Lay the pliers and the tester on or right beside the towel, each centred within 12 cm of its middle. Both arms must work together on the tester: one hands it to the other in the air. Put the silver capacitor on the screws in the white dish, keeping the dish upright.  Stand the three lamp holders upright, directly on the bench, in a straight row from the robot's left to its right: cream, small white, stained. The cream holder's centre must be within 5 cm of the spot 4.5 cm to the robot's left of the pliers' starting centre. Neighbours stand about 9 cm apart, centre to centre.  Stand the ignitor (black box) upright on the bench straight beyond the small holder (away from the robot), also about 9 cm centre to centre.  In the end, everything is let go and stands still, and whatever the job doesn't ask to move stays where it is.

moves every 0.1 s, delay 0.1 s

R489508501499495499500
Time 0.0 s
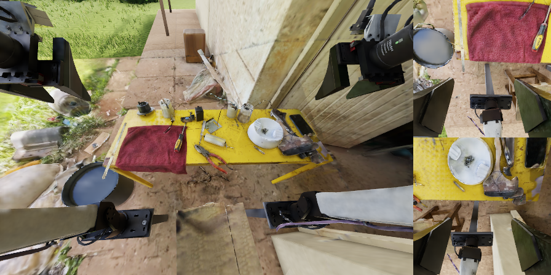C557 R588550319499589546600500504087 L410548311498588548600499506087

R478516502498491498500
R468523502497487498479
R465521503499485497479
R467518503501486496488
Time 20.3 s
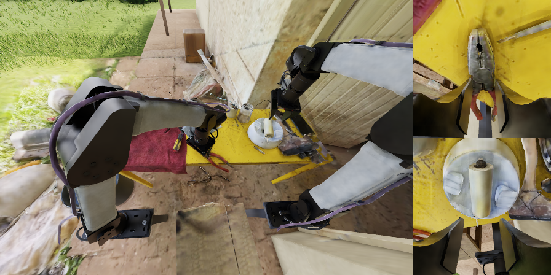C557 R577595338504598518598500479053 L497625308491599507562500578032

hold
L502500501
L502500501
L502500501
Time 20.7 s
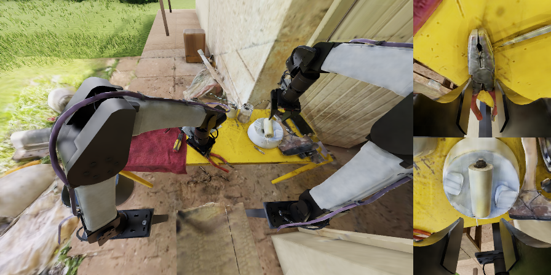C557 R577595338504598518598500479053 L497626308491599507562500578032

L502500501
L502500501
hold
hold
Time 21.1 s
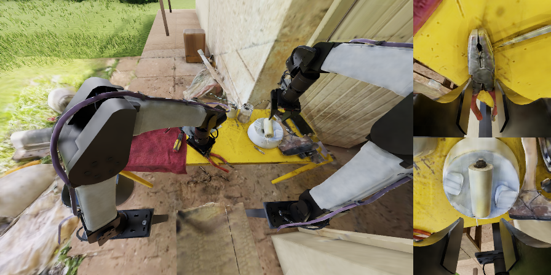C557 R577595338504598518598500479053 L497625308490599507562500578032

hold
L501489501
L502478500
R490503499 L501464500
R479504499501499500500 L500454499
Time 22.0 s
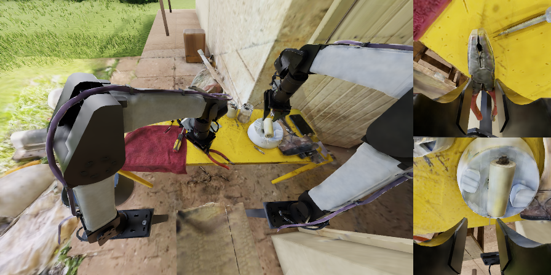C557 R565597337504598519598500482041 L494615310489599505562503578032

R472506500504503500500 L460471507503511498490
R469506500504502500500 L454480507503513498490
R475506499503502500500 L463485504502511499490
R475506500503502500500 L466486507504512498490
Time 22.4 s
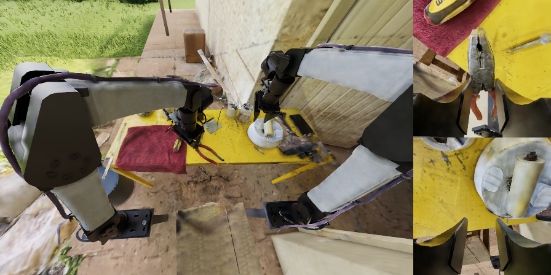C557 R555598338504597523598500482041 L480611313488599504567505574032

R475508500503502499500 L467486510505513496490
R470510500503502499500 L460486510505514496490
R474509499 L468485510506511496490
R475508500 L469485511506512496490
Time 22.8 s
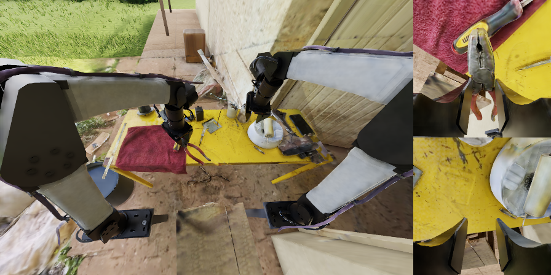C557 R547599337504597525598500482041 L469611315488599503571506570032

R474507502503502500500 L468487511506514496490
R469506503504502500500 L462488511506515497490
R472503504505501500500 L468488510506512497490
R471500507506501501500 L469487510506513497490
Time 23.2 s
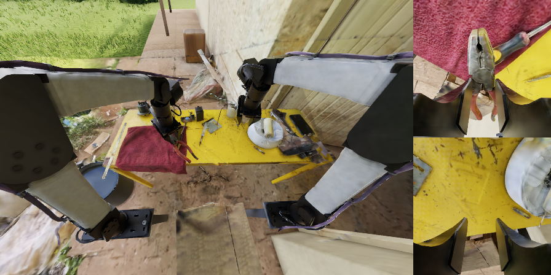C557 R539603335506597524598499482041 L456611319489599504577505564032

R471499509506502501500 L468487510506514497490
R466499509507502501500 L463488511506515497490
R472500507506501501500 L469488509506512497490
R472500506505501501500 L469488509506513497490
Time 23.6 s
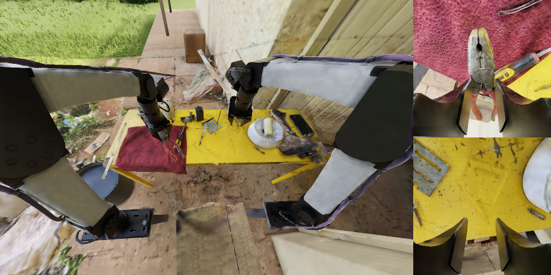C557 R531604336506596527598499482041 L446611322490599505581505559032

R471500507505502501500 L468488509506514497490
R465500508506502500500 L464488510506515497490
R472500504505501500500 L469489509506512497490
R472501503504501500500 L469489511506513498490
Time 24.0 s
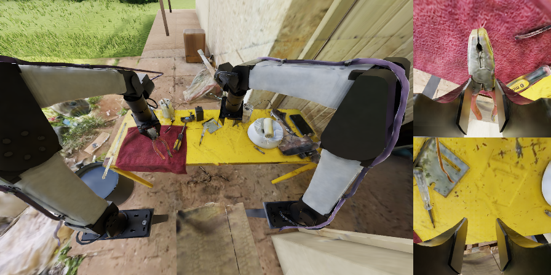C557 R521605337506595531598500482041 L434611324492600505585504552032

R473501503504502500500 L469490513506514498490
R468501505505502500500 L464490515506515498490
R475501501504501500500 L470491516507512498490
R472502500504501499500 L472502516506512499490
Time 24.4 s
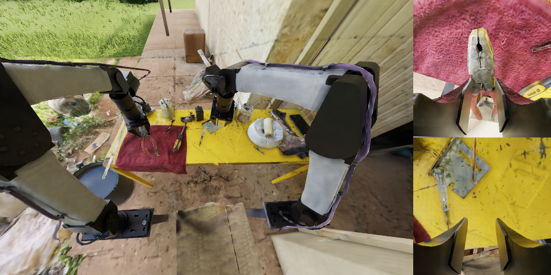C557 R512606338505594534598501482041 L423610326493599507589503546032

R472502501504501499500 L477513514505512498490
R469502503504501499500 L478518514504512498490
R479502498 L482514513504509499490
R484502497 L489514510504507499490
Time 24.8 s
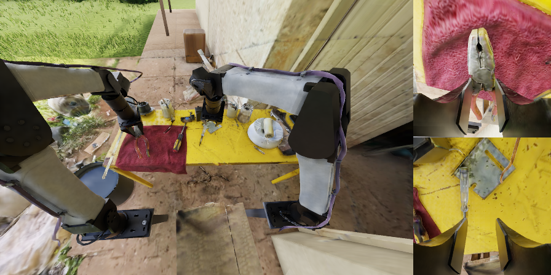C557 R501607339504592538598503483041 L416615329495600508592502539032

R489501497501502498500 L496514508504506499490
R488501498501502498500 L499515506504505499490
R489502496 L499516503503504499490
R490502496 L499515501503503499490
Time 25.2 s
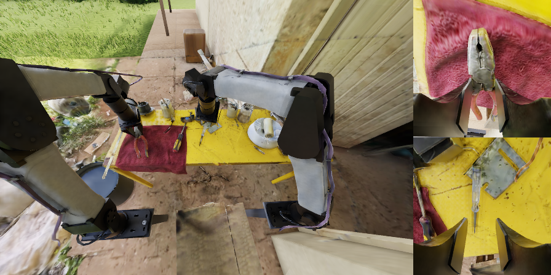C557 R496608339504592540598504482041 L415619330495599509593501537032

R493502496500500497500 L498513501503503499490
R495501496500500497500 L498512501503503499490
R494501496501500497500 L498511502503503499490
R494501497 L498512501502502500490
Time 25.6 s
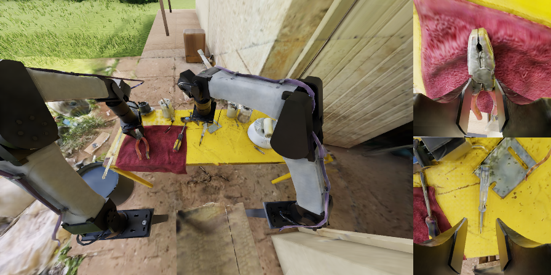C557 R494608339504591540598504481041 L415622330495599510593501536032

R496501497 L498509501
R499501497 L498507500
R502501496499500497500 L499505500
R503501497 L499505499
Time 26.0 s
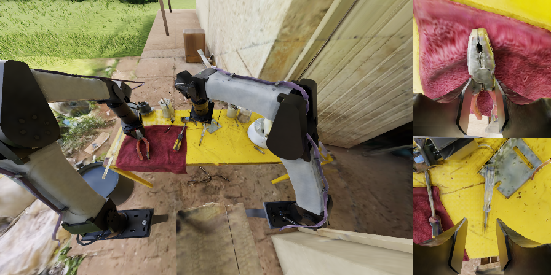C557 R493608339504591541598504481041 L415623331495599511593500536032

R502501497 L499505499
R502501497 L499505499
R502501497 L499504499
R501500498 L499503499
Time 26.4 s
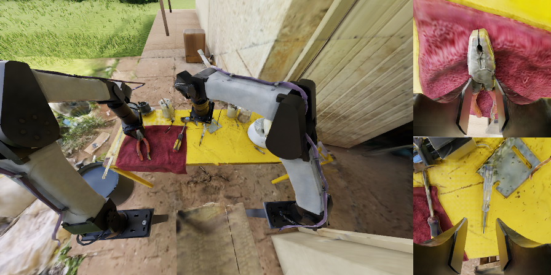C557 R493608338506591540598502482041 L415623331495599511593500536032

L499503498
L499503497
L499502497
L499502497
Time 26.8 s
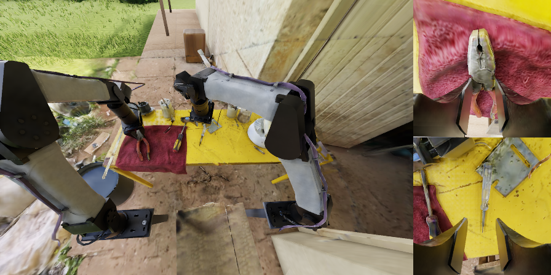C557 R493608338507591540598501482041 L415623331496599512594500535032

L499502497
L499502497
L499502497
L499502497
R502513498500503500500 L499502497499501500522
R504527497500505500500 L499502497500501500522
R505541500500505500500 L499502497500501500520
R503546505501503501500 L500498502
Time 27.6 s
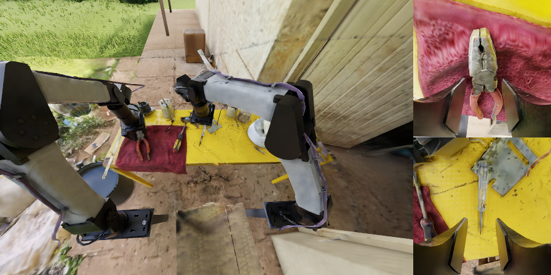C557 R496615336511592537598497479041 L415625329496599510594500534053

R497533511503502503500 L500496504
R496520512503501504500 L500484503
R497510509503501503500 L501473503
R499505506502501503500 L500471504
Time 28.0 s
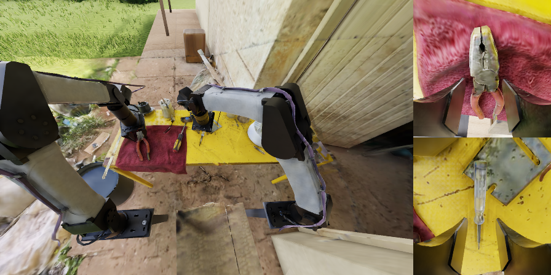C557 R494622337510592538598499478041 L415624330496599510594500534053

R500505504 L500466503
R502505503 L501464501
R502505503 L501464500
R502503503 L501466499
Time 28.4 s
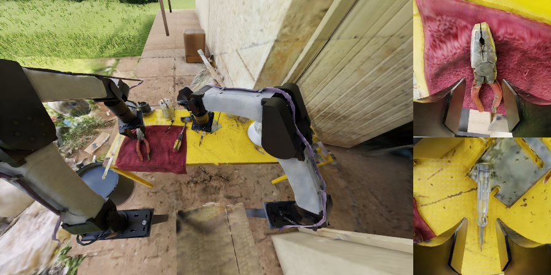C557 R494623337509592539598499478041 L415618330496599511594500534053

R501500504 L501470498
R500498503 L501473498
R501498502 L501474499
R500498500 L501474499
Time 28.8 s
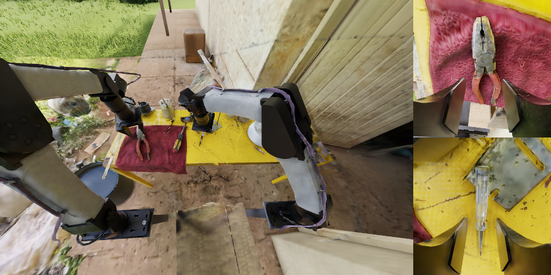C557 R495624338509592539597500477041 L415615330496599511594500534053

R499498499 L501473500
R499498499 L501474500
R499497499 L501477500
R499497499 L501480500
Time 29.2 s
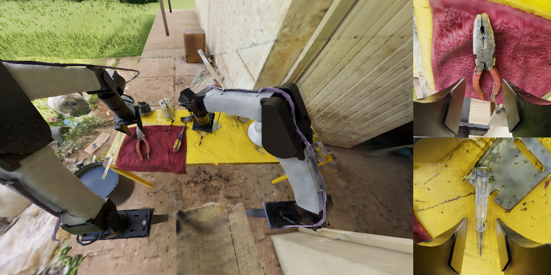C557 R495624338509592539597500477041 L415612330496599510594500534053

R499497499 L501482500
R499497499 L501482501
R499497499 L501482501
R499497499 L501484501
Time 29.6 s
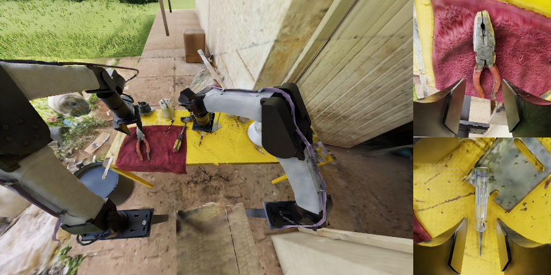C557 R495624338509592539597500477041 L415610330496599511594500534053

R499497499 L501490500
R499497500 L501497499
R499498500 L501502499
R499497500 L501503500
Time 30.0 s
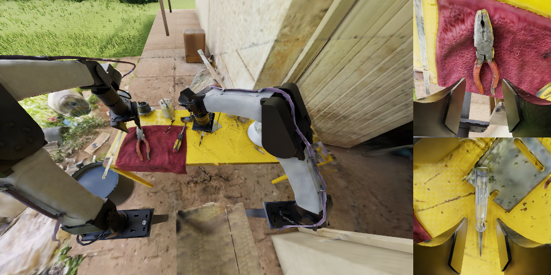C557 R495624338509592539597500477041 L415607330496599513594500534053

R499497500 L501503501
R499498500 L500503501
R499498500 L500502501
R499498500 L500502501
R499498500 L500502501
R500498500 L500502501
R500498500 L500502501
R499498500501500500460 L500502501
R500498500501500500460 L500502501
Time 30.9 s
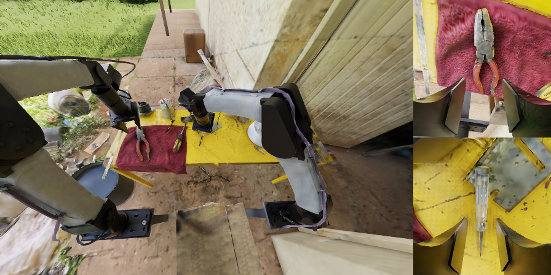C557 R495624338509592539597500477021 L415607330496599513594500534053

R500498500501500500479 L500502501
R501498500500500500487 L500502501
R501499500500500499487 L500502501
R501500500500500499487 L500502500
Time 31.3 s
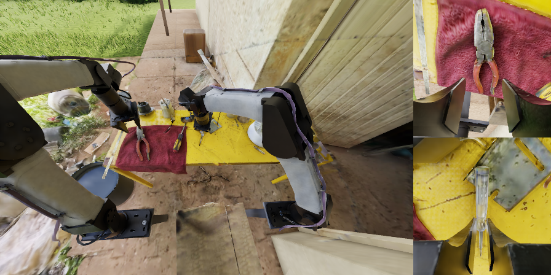C557 R495623338508592539597501477015 L415607330496599513594499534053

L500502500
L499502500
L499502500
L500502500
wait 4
R500500501501500500514
R499500501501500500514
